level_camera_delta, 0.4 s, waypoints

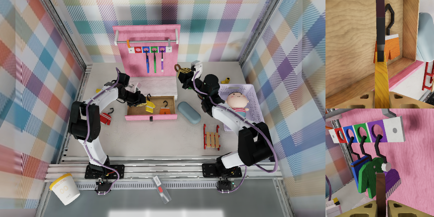R 83 635 574, -66 -4 75, 73 21 65, 6. L -109 841 519, 69 72 10, 72 -69 -3, 10. Camera 954, 0 87 50, 100 1 0

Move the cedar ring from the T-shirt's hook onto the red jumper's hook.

R500499499500500500494 L500541503489499503490
